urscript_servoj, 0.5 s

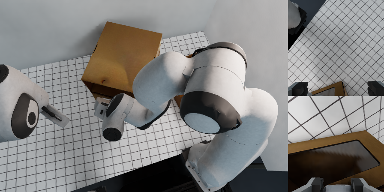R joints 13 21 30 -138 -99 135 37, 403 12 125, 66 -18 -73, 57 76 33, 35. L joints -23 -29 15 -149 8 120 -92, 377 239 353, 0 0 -100, 84 54 0, 78. Camera 73 -4 998, 33 -14 -93, -38 -93 0
servoj([0.2251, 0.3683, 0.5257, -2.4109, -1.7227, 2.3616, 0.6381]) # right
rq_move(139) # right
servoj([-0.3928, -0.5130, 0.2533, -2.6062, 0.1414, 2.0974, -1.6086]) # left
rq_move(1) # left

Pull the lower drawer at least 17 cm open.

servoj([0.2815, 0.3609, 0.6184, -2.4318, -1.5985, 2.3706, 0.6430]) # right
rq_move(159) # right
rq_move(0) # left
